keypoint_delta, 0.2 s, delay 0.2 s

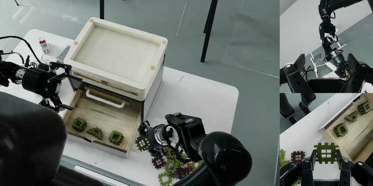R 13 958 337, -41 90 15, -46 -35 82, 47. L -184 660 380, 93 0 -36, -29 57 -77, 88. Camera 1115, 0 86 50, 100 0 0

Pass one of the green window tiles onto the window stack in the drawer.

R512439488445473546447447497 L519499492499500499499500499
